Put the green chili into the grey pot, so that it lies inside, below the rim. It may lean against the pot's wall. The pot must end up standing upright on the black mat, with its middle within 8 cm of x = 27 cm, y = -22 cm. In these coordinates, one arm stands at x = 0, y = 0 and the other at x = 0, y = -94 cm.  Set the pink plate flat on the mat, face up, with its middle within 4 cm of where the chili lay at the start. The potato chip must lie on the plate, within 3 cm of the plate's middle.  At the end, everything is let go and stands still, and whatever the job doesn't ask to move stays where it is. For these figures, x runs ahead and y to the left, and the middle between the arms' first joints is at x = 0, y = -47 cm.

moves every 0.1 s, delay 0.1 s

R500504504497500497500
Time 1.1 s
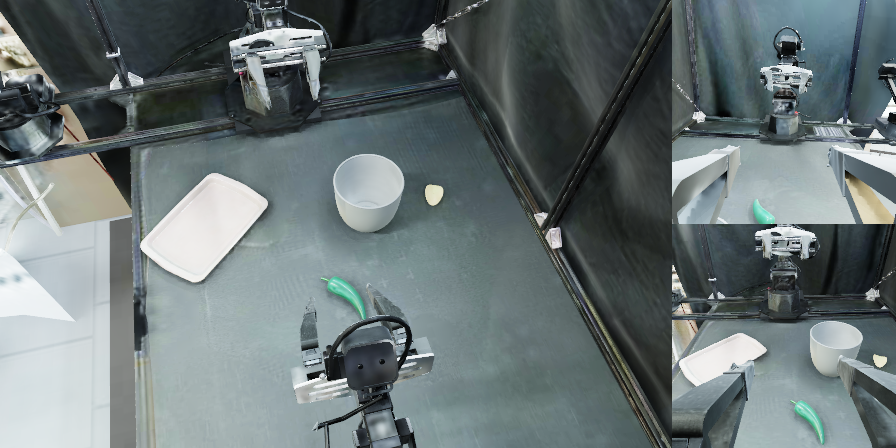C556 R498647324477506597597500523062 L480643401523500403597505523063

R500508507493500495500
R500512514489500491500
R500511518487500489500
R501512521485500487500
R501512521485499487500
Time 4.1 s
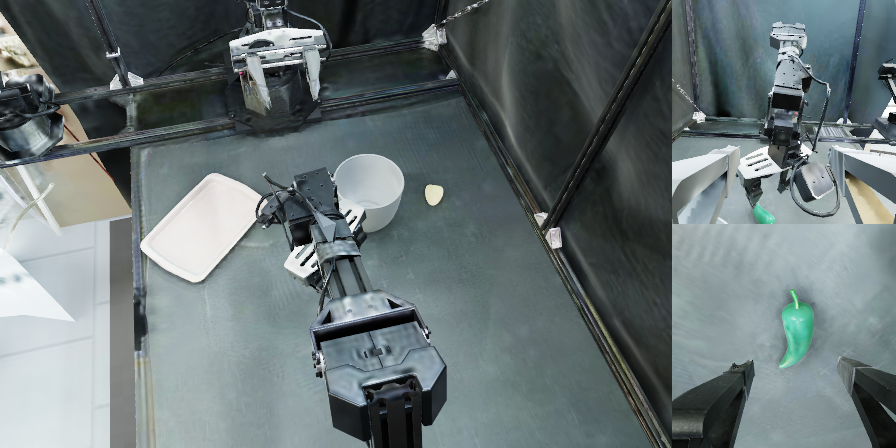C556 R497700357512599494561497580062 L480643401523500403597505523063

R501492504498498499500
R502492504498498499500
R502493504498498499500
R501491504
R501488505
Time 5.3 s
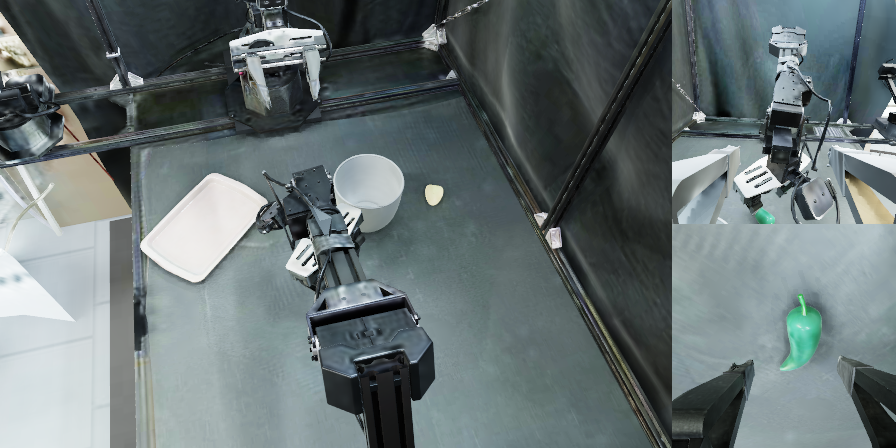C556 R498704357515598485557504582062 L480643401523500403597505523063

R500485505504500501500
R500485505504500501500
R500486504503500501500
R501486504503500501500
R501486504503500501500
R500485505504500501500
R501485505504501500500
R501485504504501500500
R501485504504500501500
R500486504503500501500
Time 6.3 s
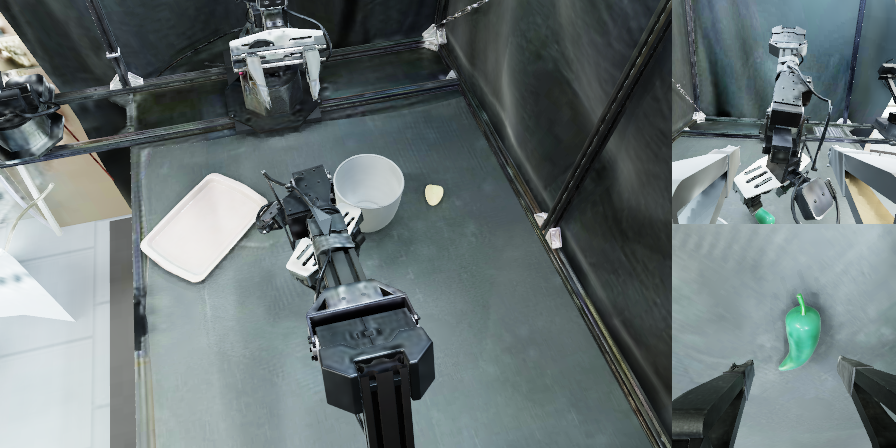C556 R498704357515598485557504582062 L480643401523500403597505523063

R500486504503501501500
R500486504503501501500
R501485504504501501500
R500485505504500501500
R501486504503500500500
R501486504503501500500
R501485504503501500500
R503496507504501501500 L504502505504498501500
R505507509504501501500 L508505509508496502500
R506512507504501501500 L515506515513493503500
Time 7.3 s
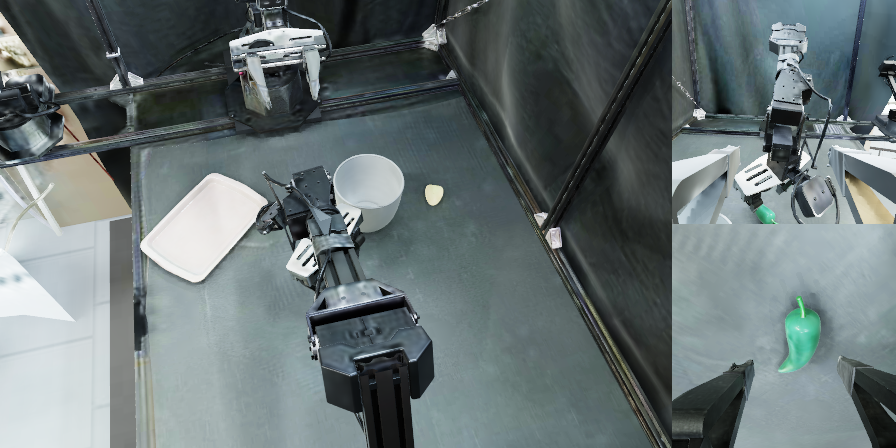C556 R498705357515598486557504582062 L480644402523503403597505523063

R508513503 L521505520516490504500
R509509502502502500500 L524506523517489505500
R508505502502502500500 L524505523517488506500
R507499501502502500460 L523505523517488506500
R506493502503502500460 L522505523517488507500
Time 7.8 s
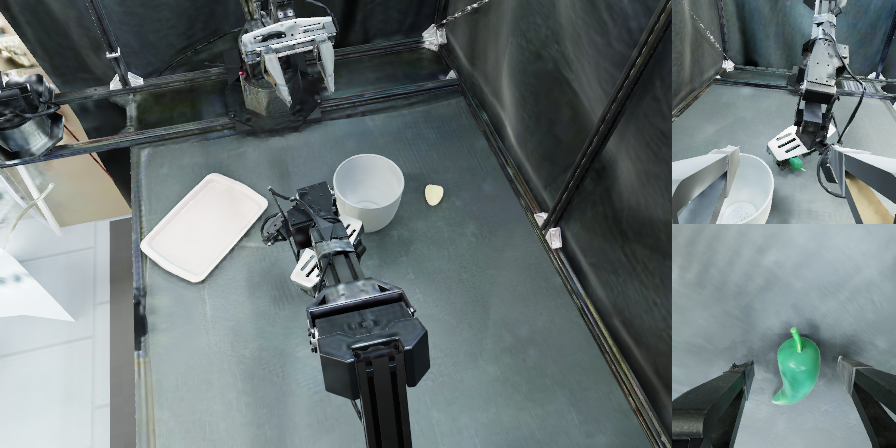C556 R499714358515598486556503583056 L487649411534530411593504537063

R504492501502502501460 L522505524517488507500
R502491500501502501470 L523506524517487508500
R502491500501502501476 L523506523516487509500
R502491499501502501477 L522506522516487510500
R502491500501502501477 L521506523515487510500
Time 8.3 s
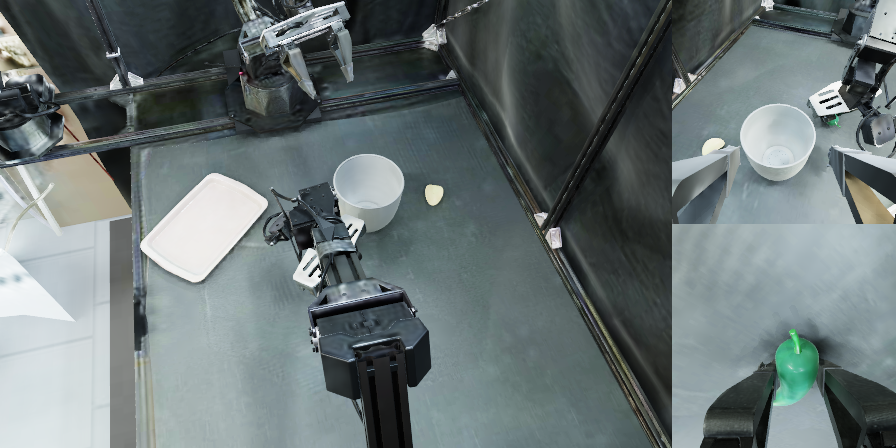C556 R499714359515598487557502582024 L496654421543556429584503554063

R502491500 L521506522515487510500
R502478500 L521505523514487511500
R502465500 L521506523514487511500
R502451502 L519505520512488510500
R502439506505501501490 L515503516510490509500
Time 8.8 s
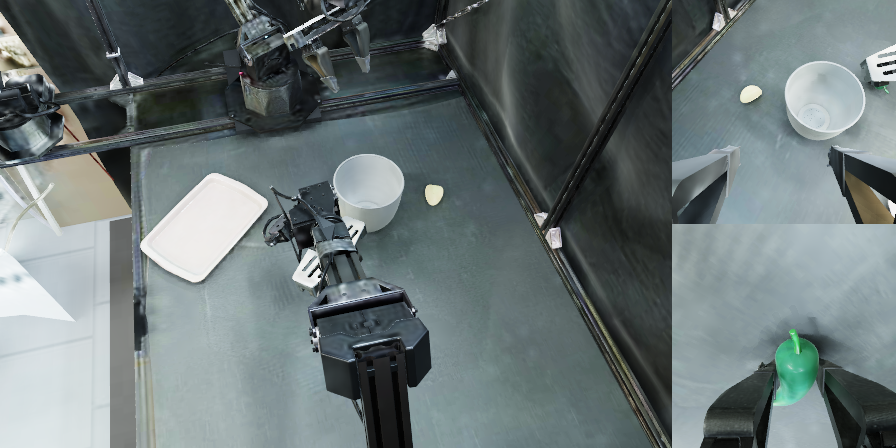C556 R499712357515597483557505582024 L504659431543577453572501569063

R502435508506501501490 L514501515508491508500
R502449507505501501490 L511499511505493505500
R502449509509504502490 L513500513506492507500
R503444511512508504490 L515501515507491509500
R503447511512508504490 L514501514506491508500
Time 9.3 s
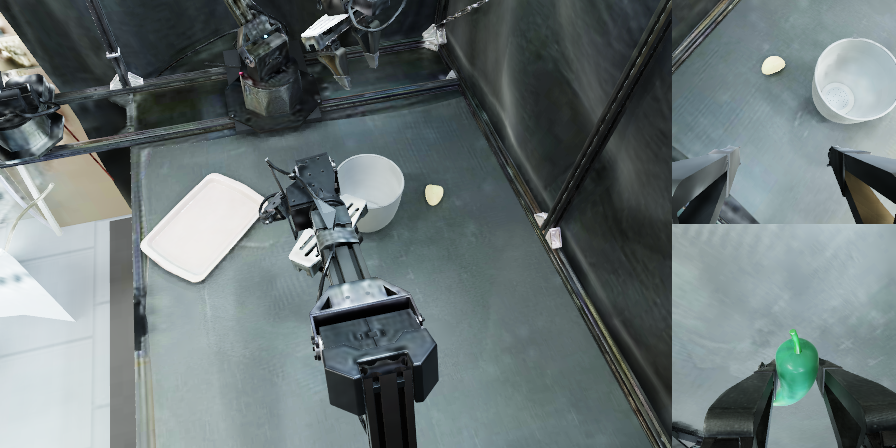C556 R499697358515598485559504581024 L508662436538587468564501577063

R507448515514512505490 L515502517507490509500
R508449519516516506490 L516503518508489511500
R509448527518518507490 L518503521509488513500
R512450532519518507490 L518503521508488513500
R512456536519519508490 L514501516506491510500
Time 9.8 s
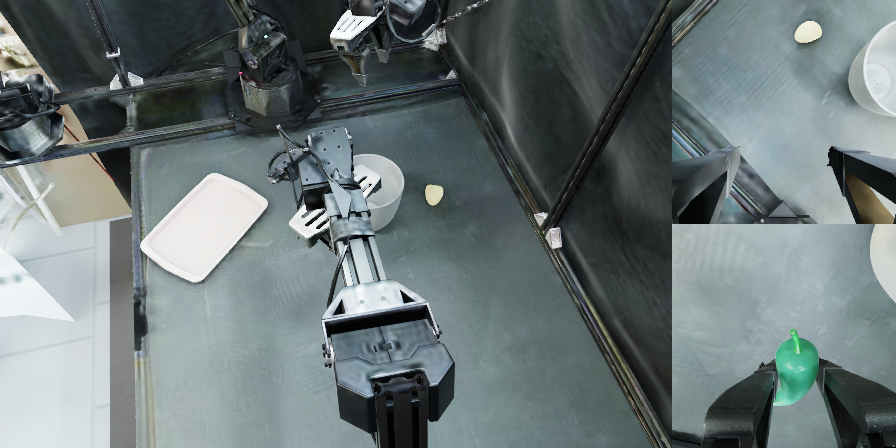C556 R500684365507600497573497568024 L514665444525596485552500586063

R513459538519519509490 L511500512504494507500
R514466540518518509490 L507497507502497503500
R515472541517518509490 L505495504
R515476542516518510490 L503494502
R514477540516516509490 L502494501
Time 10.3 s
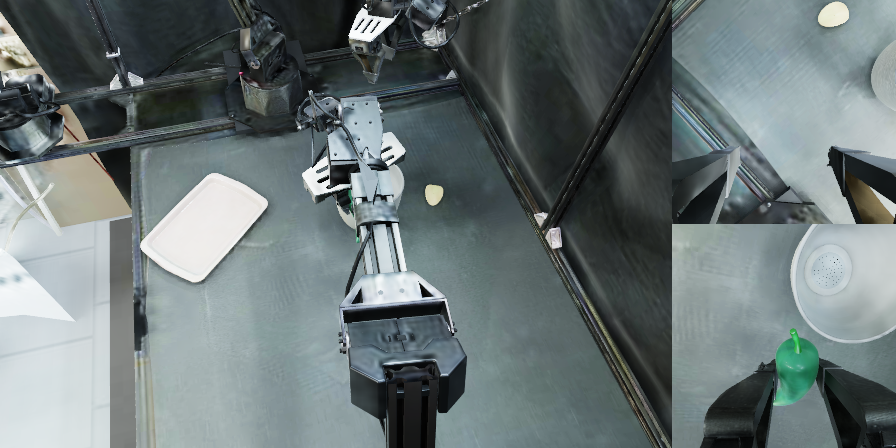C556 R504677380497598517589495546024 L517667447517598492546499589063

R511479529513512507490 L502494501
R510478525511510506490 L503494502
R509478523511509506490 L503494502
R510478521510508505490 L502494501
R510478518509507504490 L503494501
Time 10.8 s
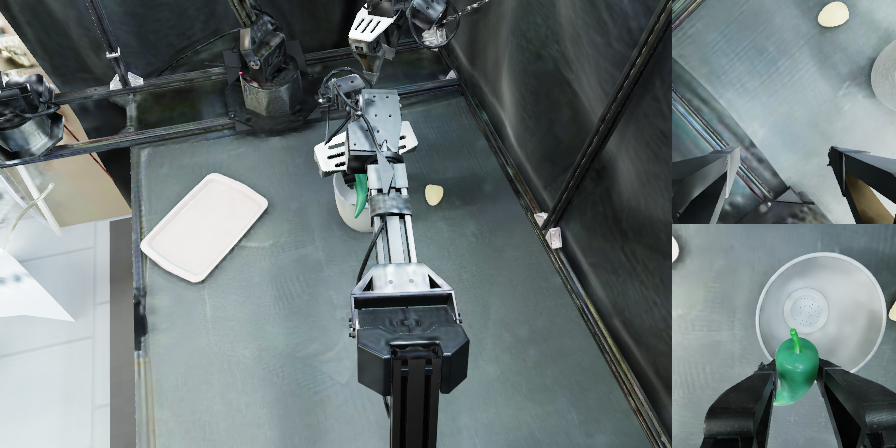C556 R506677392491595529595499531024 L517667447516598493546499589063

R508478513508506503490 L503494502
R508478511506504502490 L503495502
R508477511506503501490 L502495501
R509478511505503501490 L503494501
R509478510505503501490 L503494502
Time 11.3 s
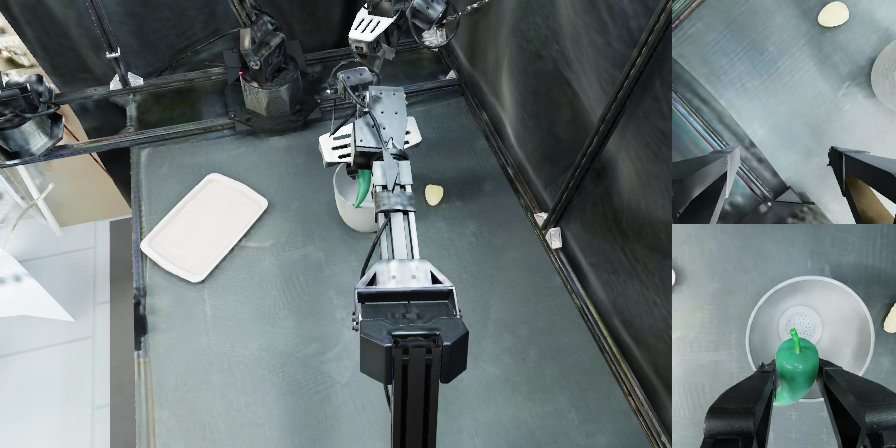C556 R507677397490594533596501527024 L517667447516598493546499589063

R509477510505503501490 L503495502
R509477508505503501490 L502494501
R508477505505502501490 L502495501
R506477503505502501490 L503494501
R507476502505502500490 L503495502
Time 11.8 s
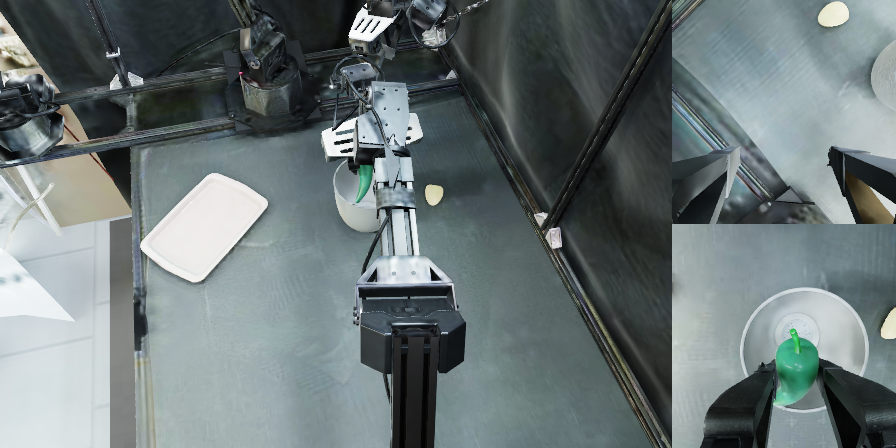C556 R508678399490594533597502525024 L517667447516598493546499589063

R506476502505502500490 L502494501
R506476502505502500490 L503495502
R506476502505502500490 L502494501
R506476502505502500490 L503494501
R505476502505502501490 L502495501
R505476502505502501490 L502494501
R505476502505502501490 L503495502
R506476503505502500490 L503494502
R506476502505502500490 L502494501
R506479502504501500490 L502495501
R505480501504501500490 L502495501
R505480501504501500490 L502494501
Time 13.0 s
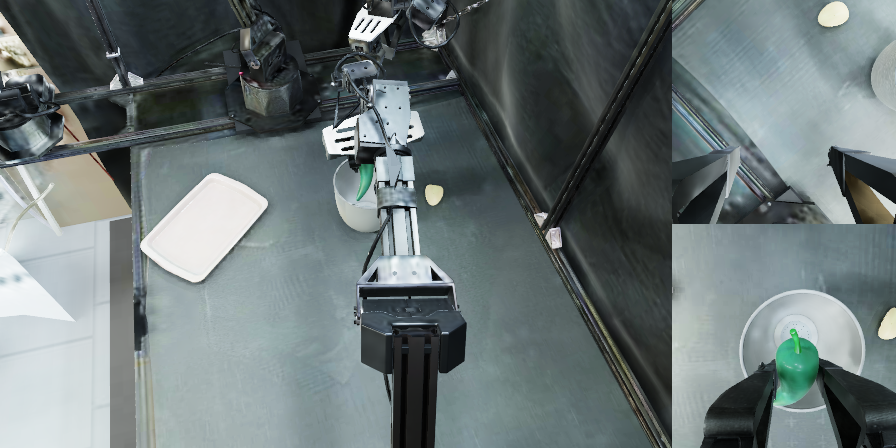C556 R508677400490593534597501525024 L517667447516598493546499589063

R505482501504501500490 L503495502
R505481501504501500490 L503494502
R505482501504501500490 L502494501
R504482500503501500490 L502494501
R504482500503501500490 L502494501
R505481500504501500490 L502495501
R505482501504501500490 L502494501
R504482501504501500490 L503495502
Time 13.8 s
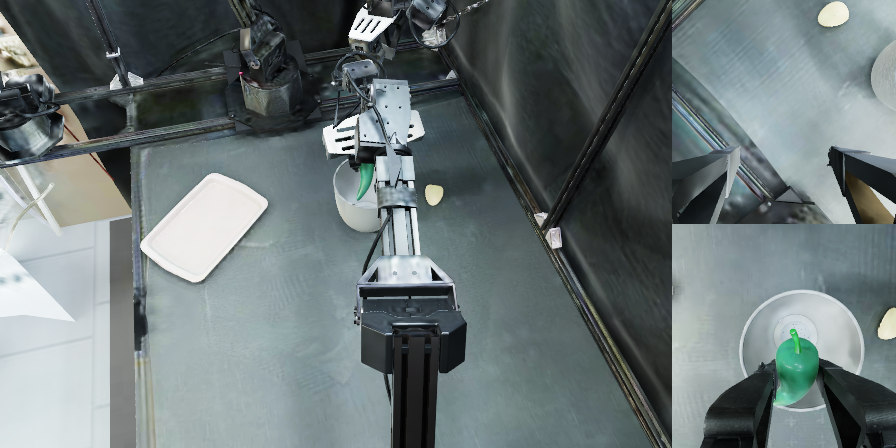C556 R508676400490593534597501525024 L517667447516598493546499589063

R505482500503501500490 L502495501
R505482500503501500490 L502494501
R507490507503501500490 L502494501
R509499515504501500490 L503495502
R508513514503501500490 L502495501
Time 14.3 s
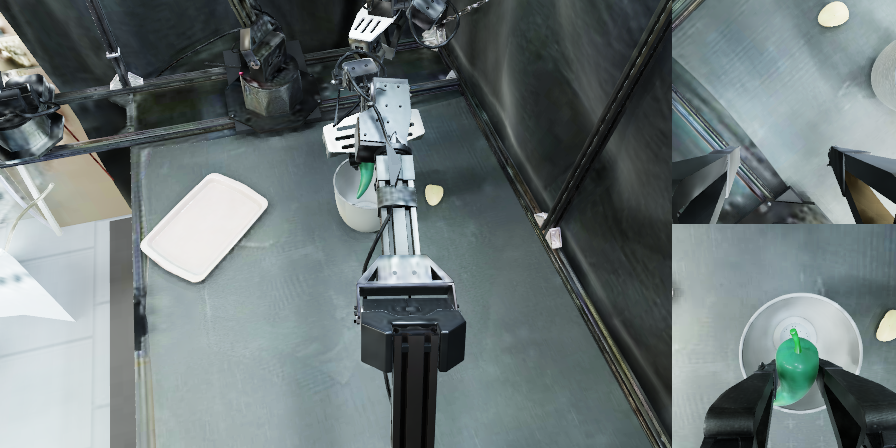C556 R509677401490593535597501525024 L517667447516598493546499589063

R507523509503501500490 L503494501
R505519505503501500490 L502494501
R504524502 L502495501
R504528501 L502495501
R503519501 L503494501
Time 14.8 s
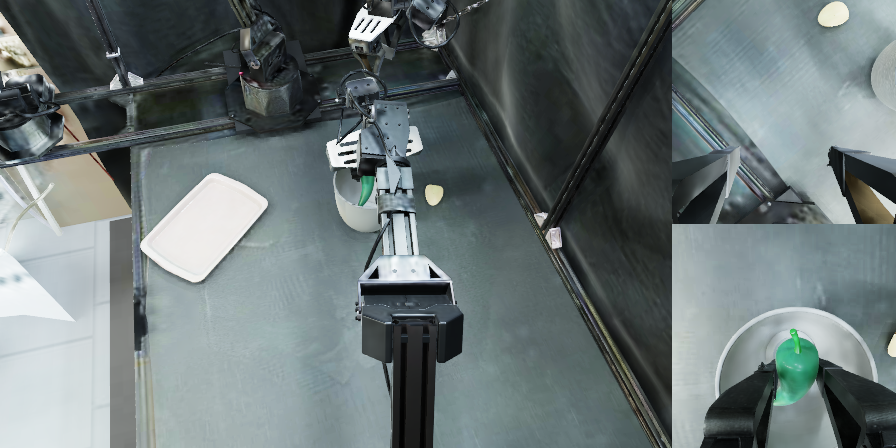C556 R509690404490593536597501523024 L517667447516598493546499589063

R504512501 L503495502
R504507501 L502495501
R504509501 L502494501
R504507500 L503494502
R504501501502500500514 L503495502
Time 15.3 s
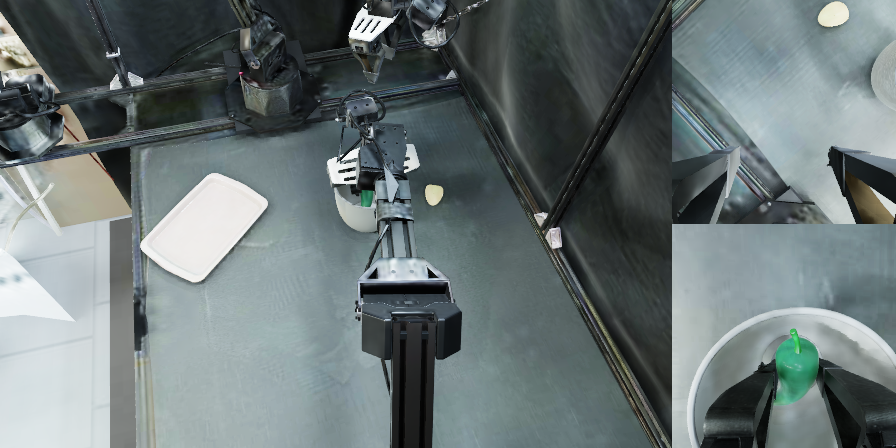C556 R509699404490593536597501523024 L517667447516598493546499589063

R503495500502500500511 L502495501
R503491501502500500509 L503495502
R503491500 L502495501
R503490501 L502494501
R504490501 L502494501
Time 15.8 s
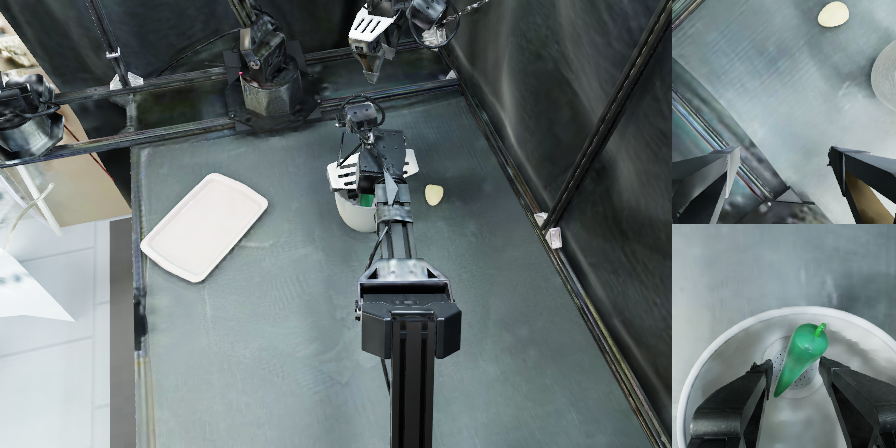C556 R509702404490593536597502524034 L517667447516598493546499589063

R504477500 L502494501
R504466498 L503495502
R503451497 L503495502
R501438498504501500500 L502495501
R500433498505502500500 L502495501
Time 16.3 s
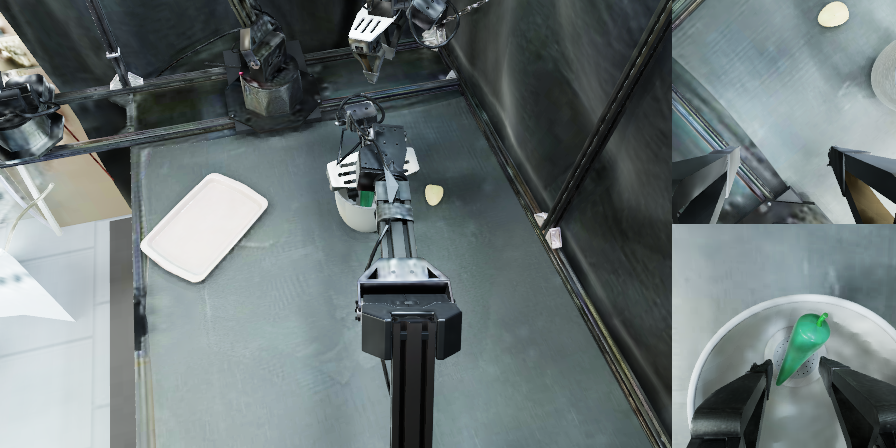C556 R509698402490594533597502524034 L517667447516598493546499589063

R488440495503506503500 L503494502
R476449491501510506500 L503495502
R470457491500509507500 L502495501
R464467491500508506500 L502494501
R462477490499509507500 L502495501
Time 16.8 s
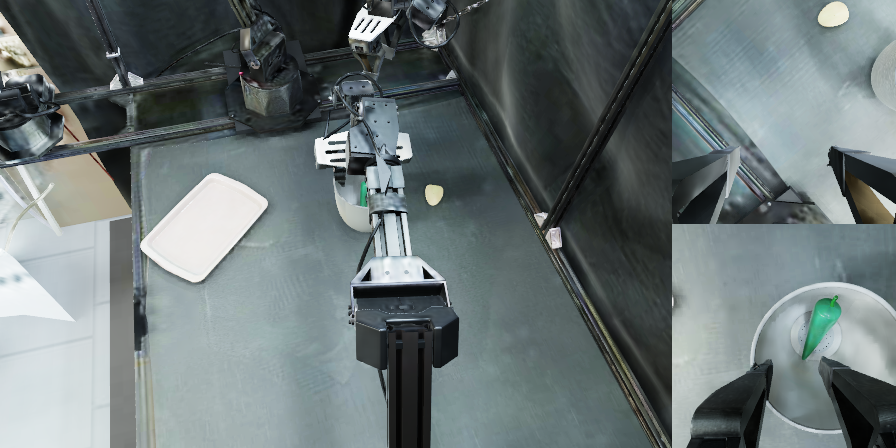C556 R503686398488595530599509512034 L517667447516598493546499589063

R461481490500510507500 L502495501
R460486488499510506500 L502494501
R458490487497510506500 L503494502
R459490488497510506500 L503495502
R458493487496509506500 L502494501
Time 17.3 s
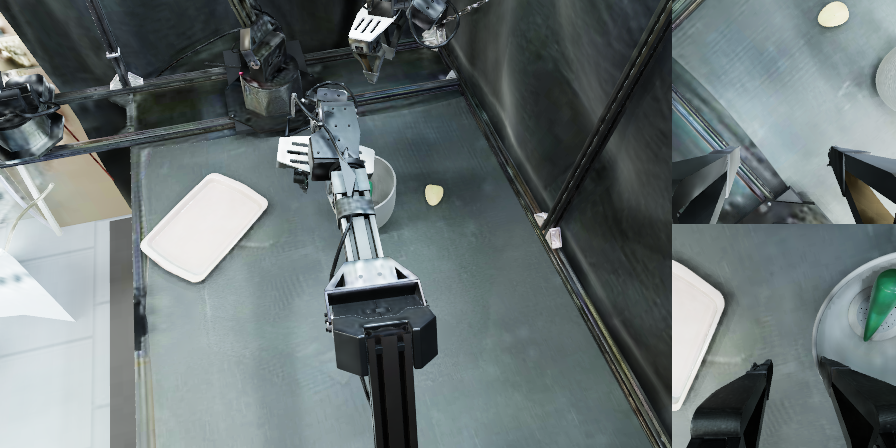C556 R486687394484595525598518494034 L517667447516598493546499589063

R458495487496509505500 L502495501
R460499487495510505500 L503494502
R461500488495510505500 L500495493499502500500
R460499489496510504500 L497495485499505500500
R461498490496510504500 L495496479500508501500
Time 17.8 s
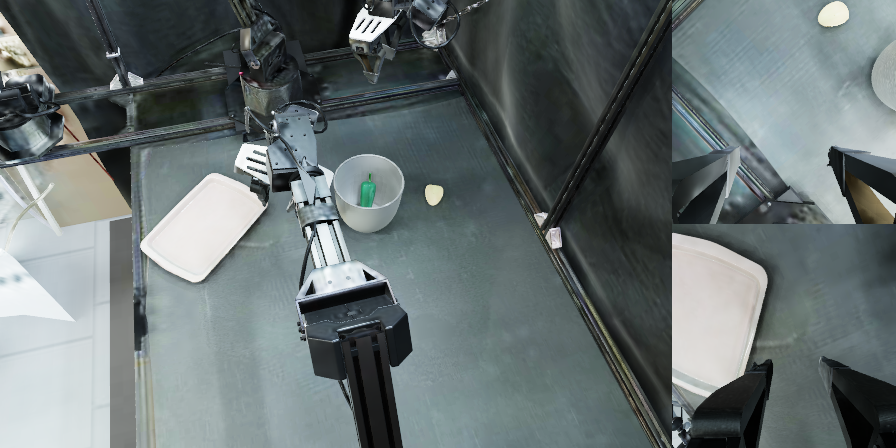C556 R469690388481597518594523475034 L517667447516598493547499588063

R462500490496510504500 L491496470500511501500
R464504491496510503500 L490496463500512502500
R467505493496510503500 L488496459500513502500
R477499495498506502500 L492496471500509501500
R484501497499506502500 L492496471501508502493
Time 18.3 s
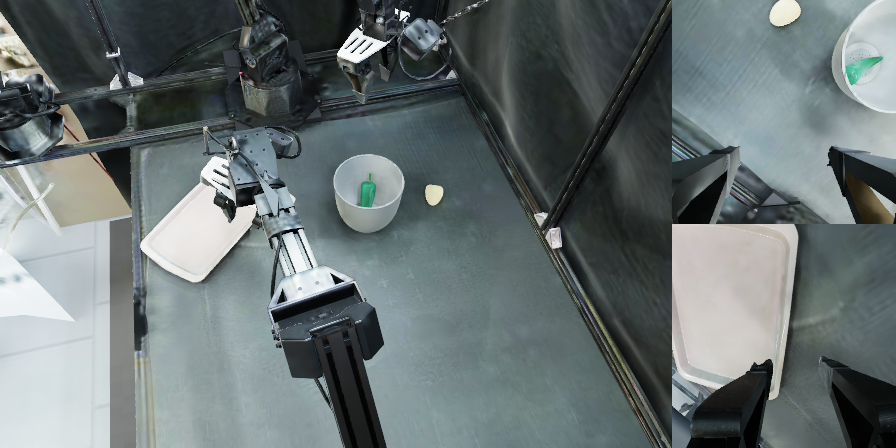C556 R454697383480597511588523458034 L513668433511599492562500578063

R489505500499507502500 L491496467501509502493
R490510500499508502500 L489496461501511502495
R491505499500505501500 L490495469500509501500
R493502499 L491495470500507501494
R496502499 L491495466501507501494
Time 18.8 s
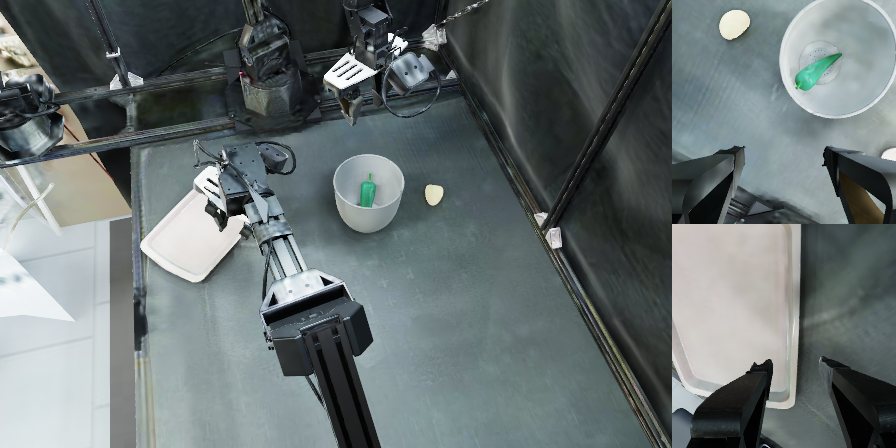C556 R450703382480597510583523448034 L508669420506600494573500569054

R498504500 L488495460501509502500
R499501500 L490495470501507501500
R499496500 L491496470501505501500
R498493500 L491497467501505501500
R499492500 L489497461501507501500
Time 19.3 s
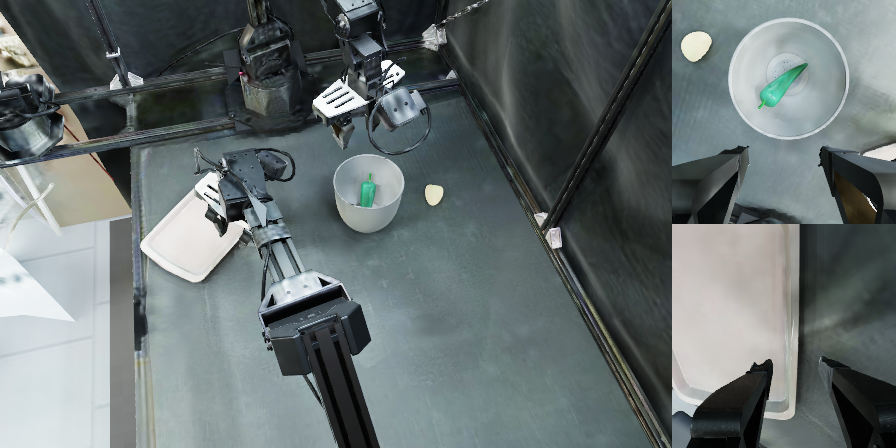C556 R450707382480597510582522448034 L504670407502600497579500562050

R500492500 L491496470500505500500
R499491500 L493502477500503500500
R499491500 L496506482500501500500
R498491499 L497509483500501500500
R499491500 L496507485
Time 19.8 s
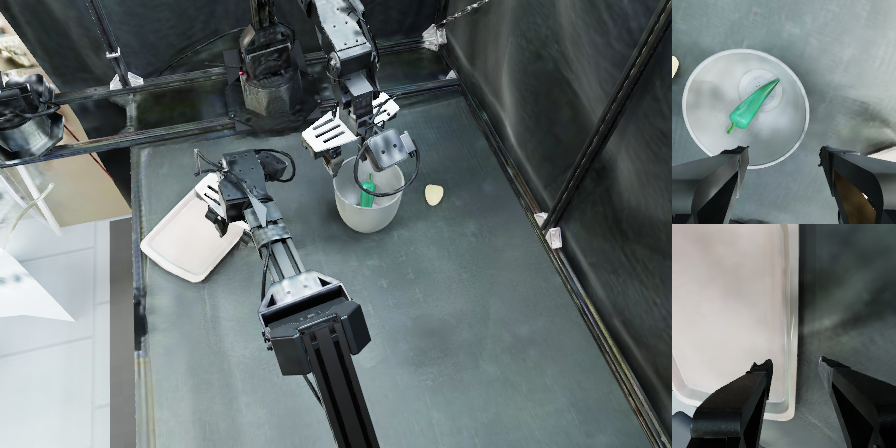C556 R450707382480597510582522448034 L500675395500600502583499555050

R498490500 L497503487499501500500
R499490500 L499498491
R499490500 L500497494
R499490500 L500498496
R498490500 L500500497
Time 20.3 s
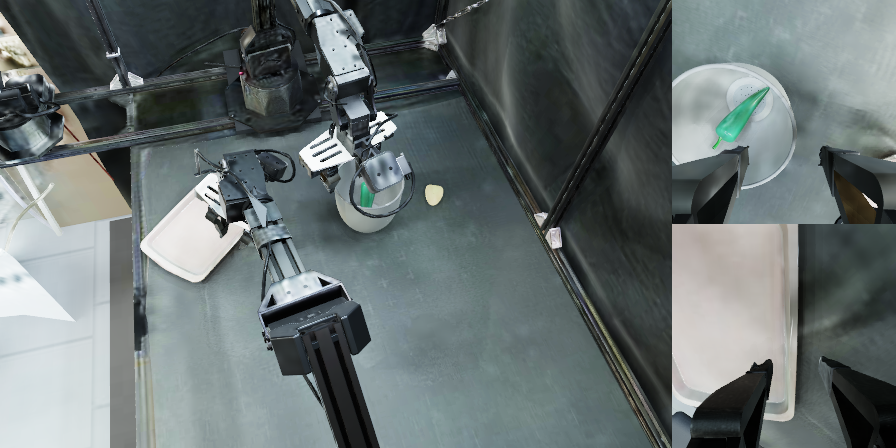C556 R450708382480597510582522448034 L499679391499600503584499554050

R499490500 L500501498
R499490500 L499502500
R499490500 L498502501
R499490500 L498499501
R499490501 L499496500
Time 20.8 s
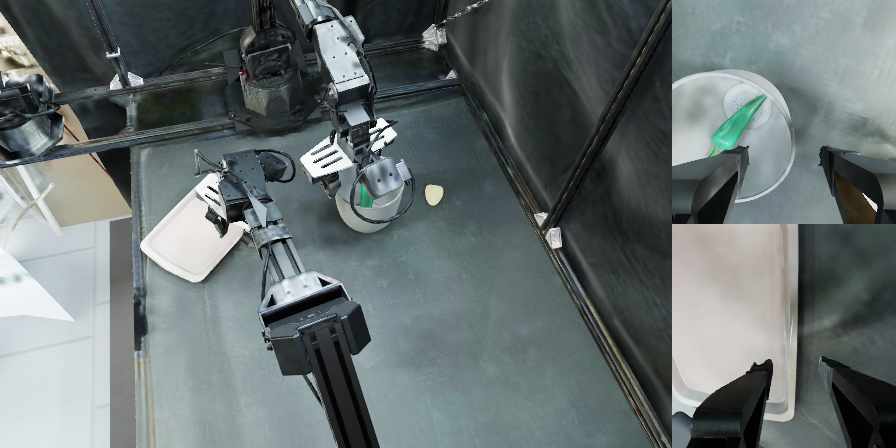C556 R450708382480597510582522448034 L500682390500600502584499554050

R499490500 L499494501
R498490500 L499495501
R499490500 L499494501
R499490500 L499494501
R499490500 L499494501
R499490500 L499494501
R499490500 L499494501
R499489501 L500494501
R499489501 L500494500
R499490501 L500494500
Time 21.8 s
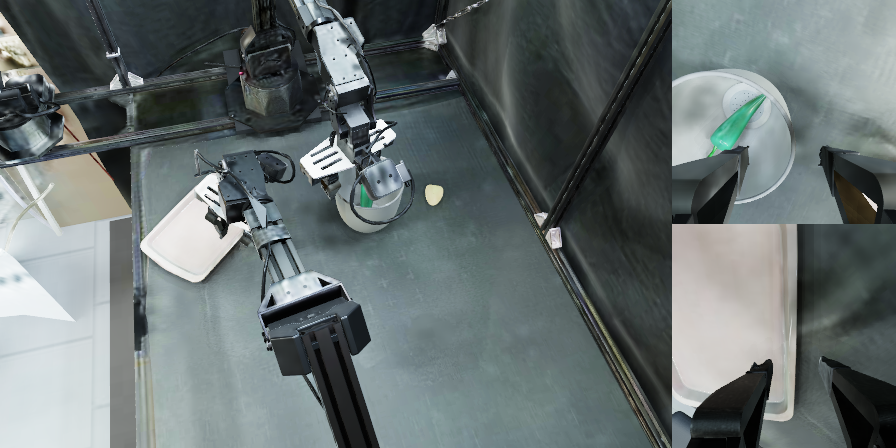C556 R450708381480598509582522448034 L500683390499600502584499554050

R500493501 L500494500
R500495501 L500494500
R500495501 L499494500
R500495501 L500494500
R500495501 L500496500
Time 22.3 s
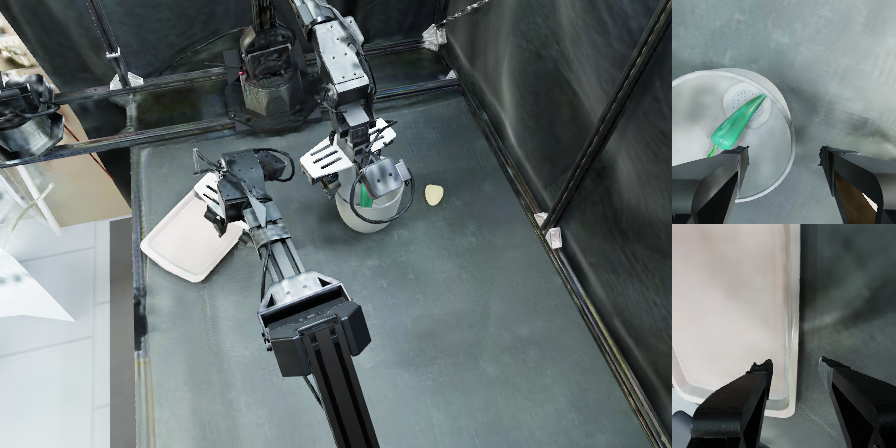C556 R449707381480597510582523448034 L499682390500600502584499554050

R500495501 L500496500
R500495501 L500496500
R499495501 L500497500
R499497501 L500497500
R500498500 L500497500
R500498500 L500497500
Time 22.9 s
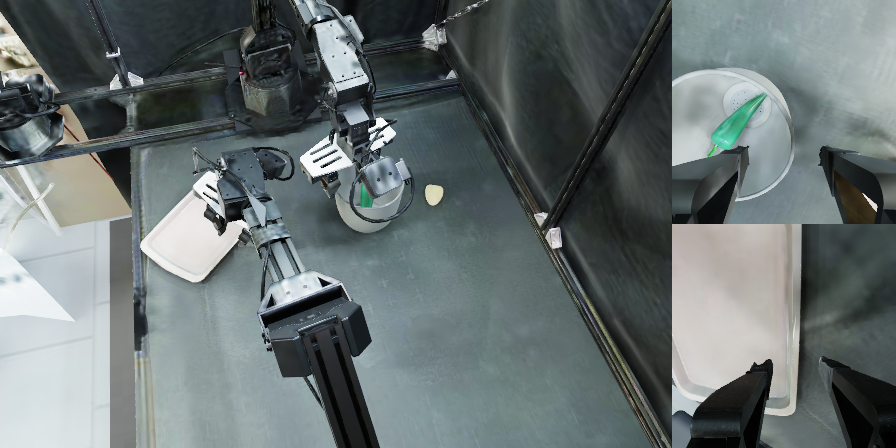C556 R449706381480597511582523448034 L499682390500600502584499554050

L500497500
L500498500
hold
hold
hold
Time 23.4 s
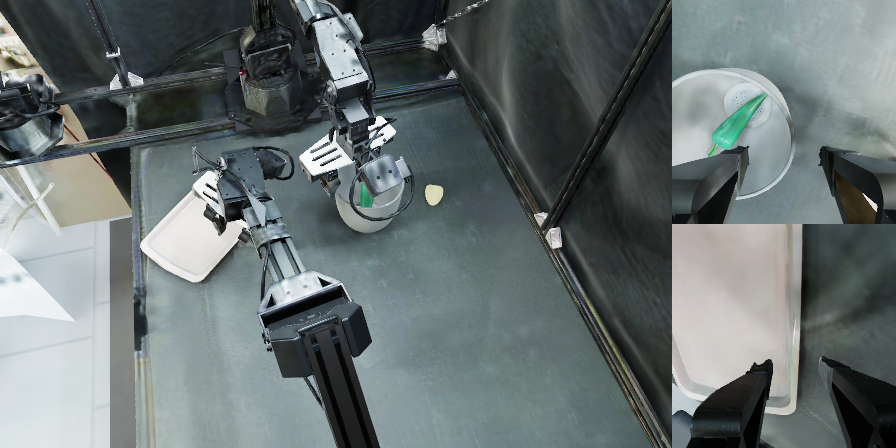C556 R449705381480597511582523448034 L499681390500600501584499554050

hold
R500501503
R500503505
R501503507
R501508508
R502513508
R502513507
R503514507
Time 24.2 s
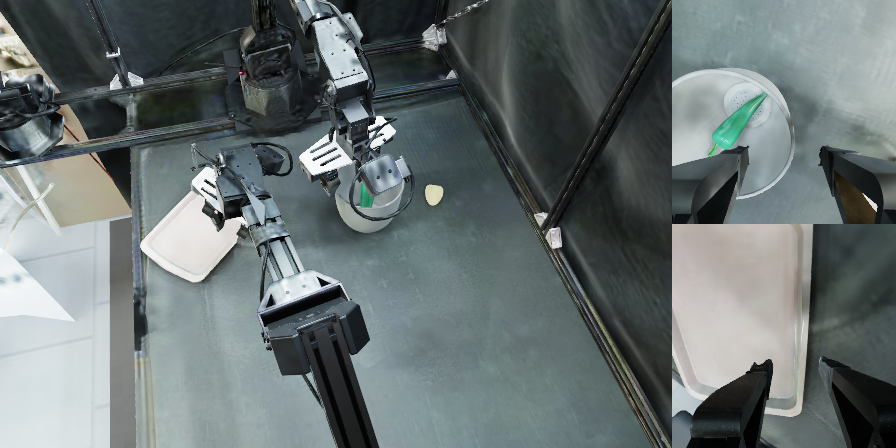C556 R448705383479597512582524449034 L499681390500600501584499554050

R504515506
R504514506
R505515505
R505516504
R504515503
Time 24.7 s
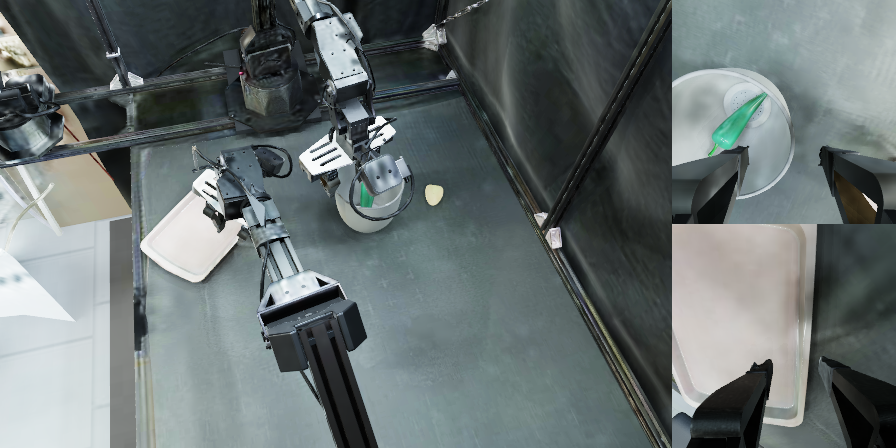C556 R448707384479597511583524449034 L499681390500600501584499554050

R504517502
R505520500
R505521500
R506521500
R505520500
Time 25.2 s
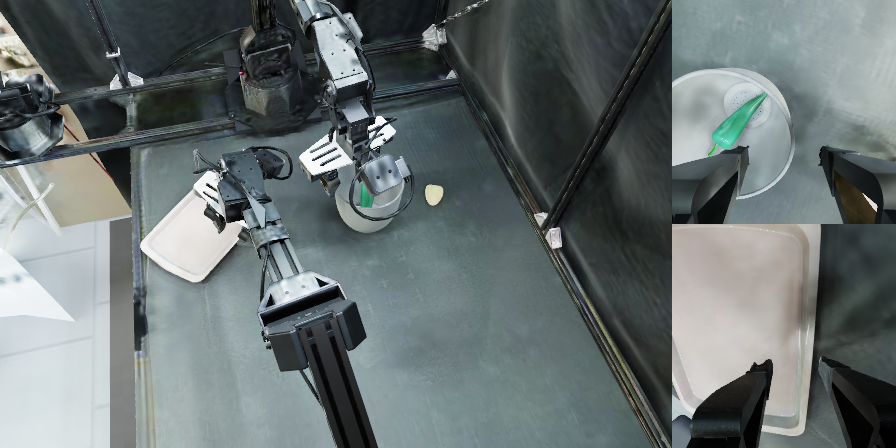C556 R448710385479597513582525449034 L499681390500600501584499554050

R505520500
R505521499
R505522499
R506521500
R500500500500500500500
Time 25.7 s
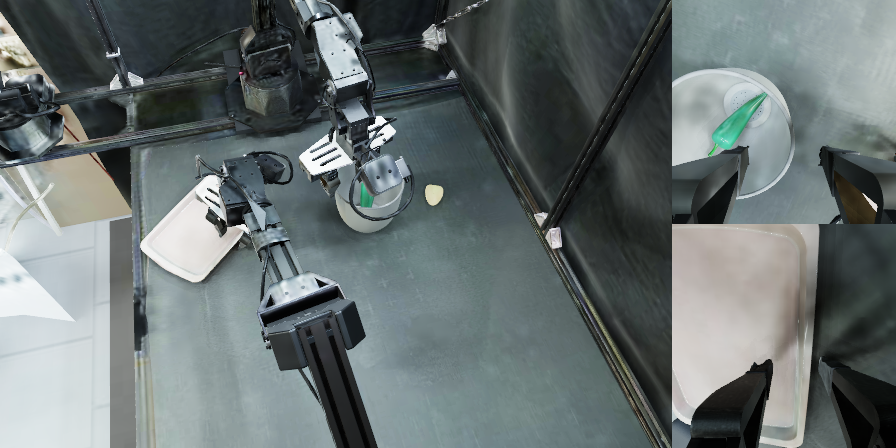C556 R448713385479597513582525449034 L499681390500600501584499554050

R500500500
hold
hold
R501502501
R501502501
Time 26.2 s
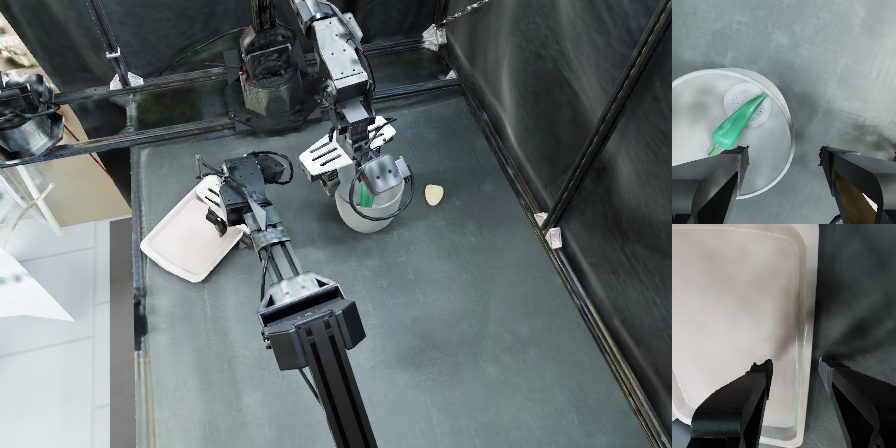C556 R448713385479597513582525449034 L499681390500600501584499554050

R500501501
R500501502
R500502502
R500501502 L500512500
R500501502 L500524500
R500501502 L500532500
R500501502 L500534500
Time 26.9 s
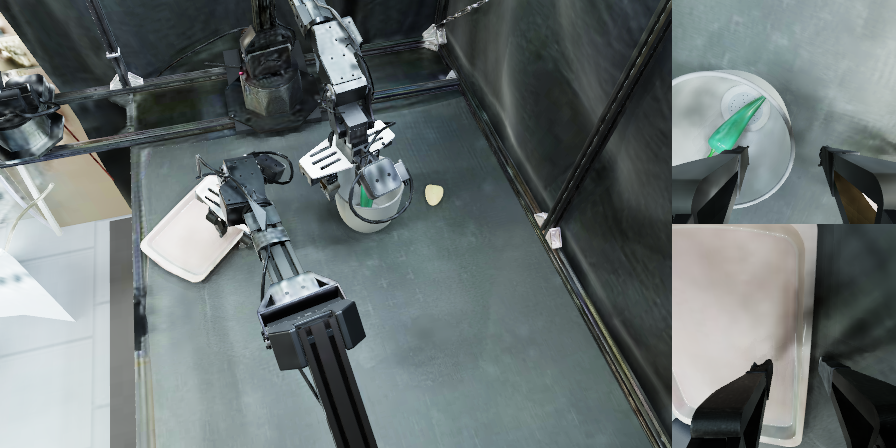C556 R448713385479597512583524449034 L499685390500600500584500554050

R500502501 L500530501
R500502501 L500525501
R503503501 L500517501502500501460
R507504501 L499511502502500501460
R506506500 L500507502502500501464
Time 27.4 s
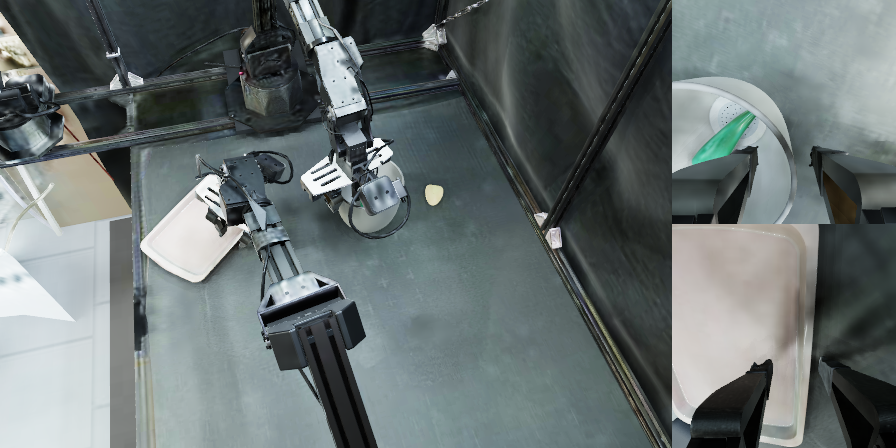C556 R448712385479597513583525449034 L499693390500600500584500554027

R505505500 L500506502502500500483
R505505500500500500466 L500506502
R505505500500500500466 L501505501
R505504500500501500480 L500505502
R504503500 L500505502
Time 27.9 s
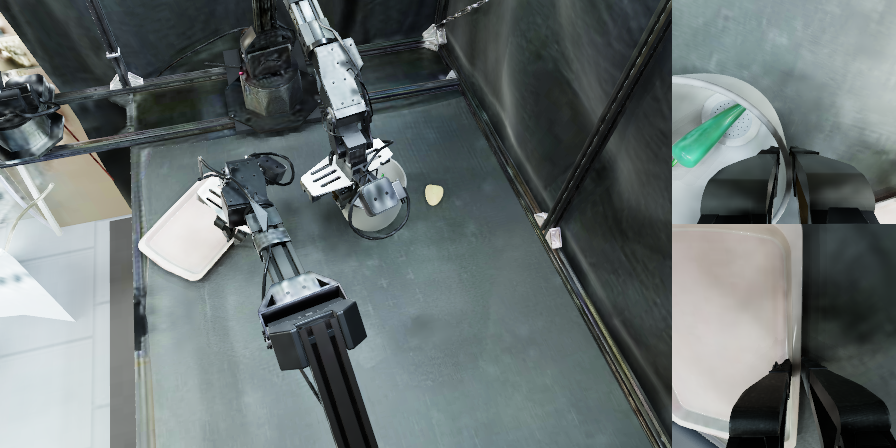C556 R449713385478597513582525449005 L499694390500600500584500554005

R504502500 L500505501
R505502500 L500505501
R505502500 L500505502
R504502500 L500505501
R504502500 L501505501
R504502500 L500504501
R504502500 L500493502
R504502500 L500482503
R504489500 L506470513
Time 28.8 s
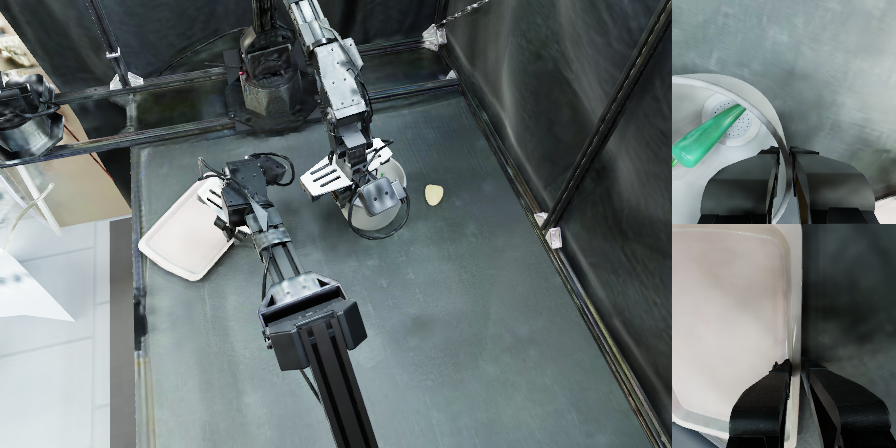C556 R449713385478597514582526449005 L499693391500600502584499554005

R504477500 L513459521498501499496
R504462501500502500496 L519468529
R502451503501503501496 L522481534499498500496
R501449504502504501496 L520492536
R502449503502506501496 L518497537500497500496
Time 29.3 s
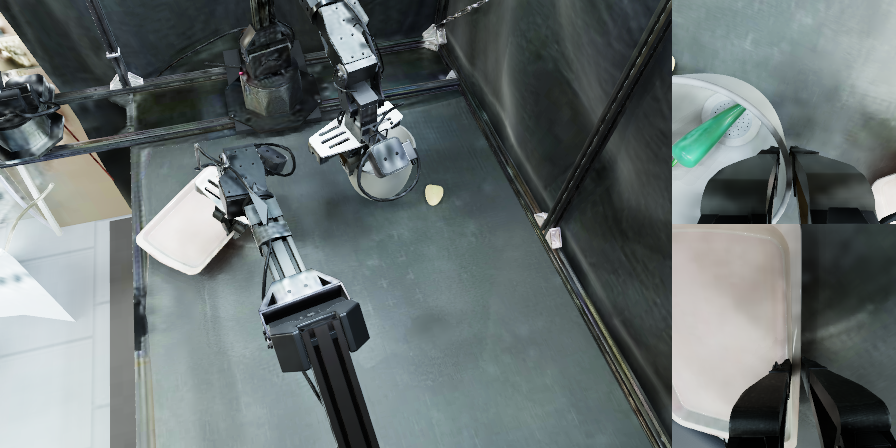C556 R450704384480597511582523448005 L503682401500600501584500553005

R503449502502506501496 L518499537500497500496
R502450501502506501496 L518500536500496500496
R504450499502506501496 L518501537500495500496
R506450497502506501496 L519502538500495500496
R507451496502506501496 L518502536501495500496
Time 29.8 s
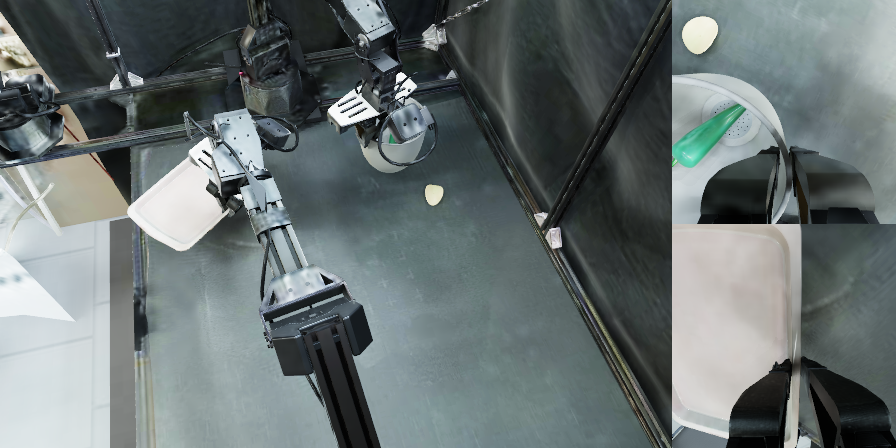C556 R451687383482598512577522441005 L510681416500600501582500557005

R514457489502507501496 L518502536501494500496
R522463484502508500496 L518503538501494500496
R525468483502509501496 L517503537501494501496
R528481479501509500496 L516507535500494501496
R530491476501510500496 L515511532500495500496
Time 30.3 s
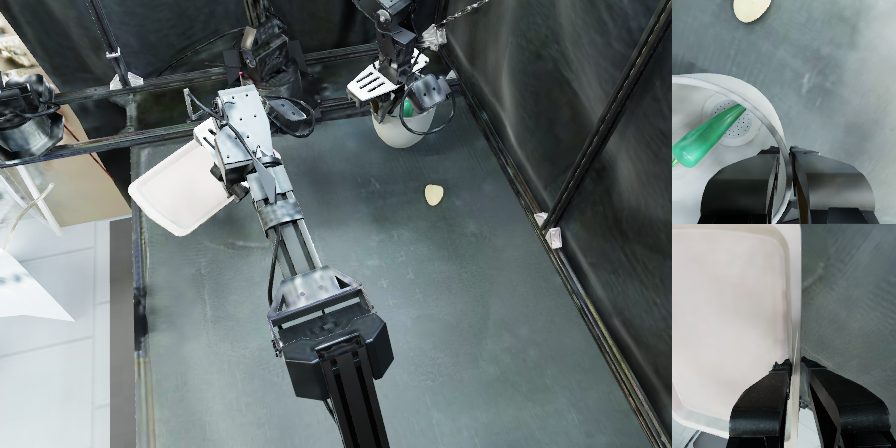C556 R458671377483597516571523433005 L517681431500600501577500564005

R530495475501509500496 L514512530500495500496
R530498474500510500496 L510513520501496501496
R531500473500510500496 L505515512
R530502474500510500496 L502516506
R531503474500510500496 L502513504
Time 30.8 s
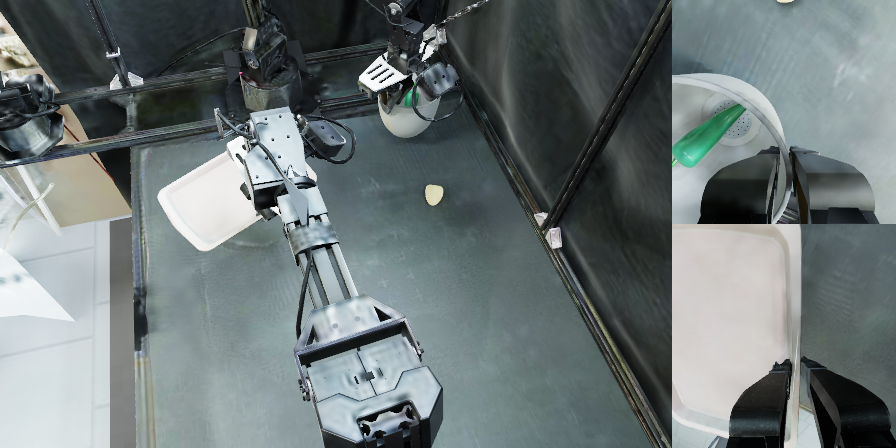C556 R471668366486597519561524424005 L521685439500600501574499568005

R532503474500511500496 L502509504
R531504475499511500496 L501507504
R532504475499512500496 L502506504
R531505474499512500496 L501506504
R530505475500511500496 L501506504
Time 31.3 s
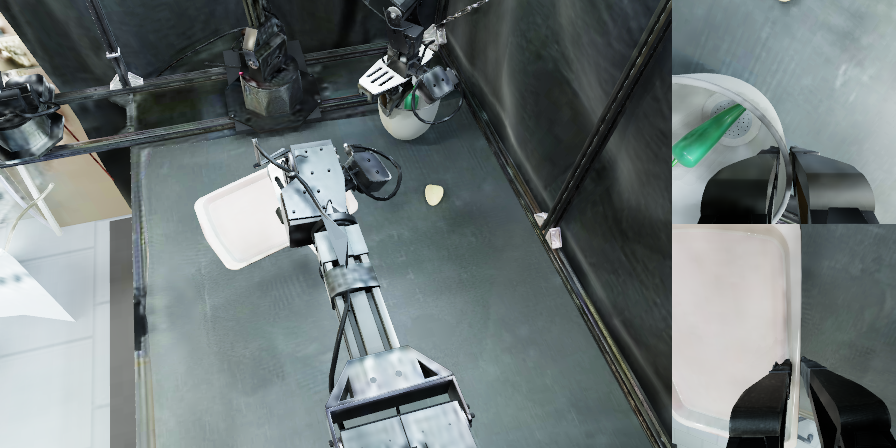C556 R484668354489597521547524415005 L521686439500600500574500568005

R530510475499511500496 L502506504
R531516475499513500496 L502506504
R529518477499512500496 L502506504
R523528482499511500496 L501505503
R518537486498510500496 L501506503
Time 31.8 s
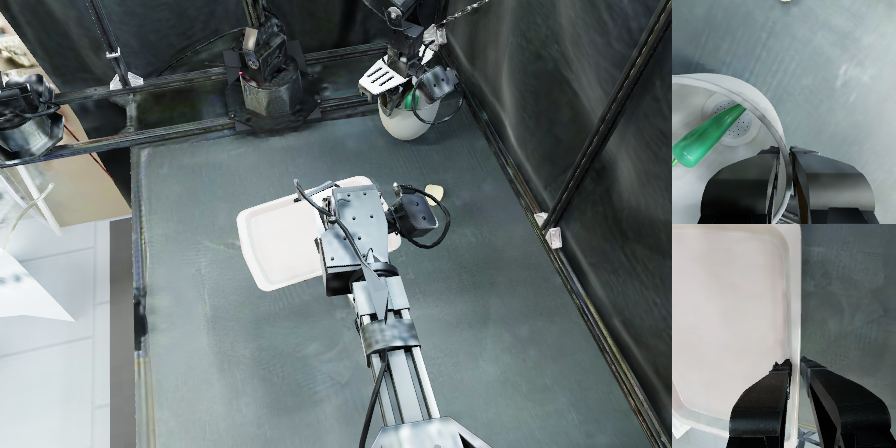C556 R497670343493597524532525409005 L521686439500600501574500568005

R514541489498509500496 L501504503
R510543493499508500496 L501504503
R506546495499508500496 L501503503
R504547497498507500496 L501503503
R503546498497505500496 L500503502
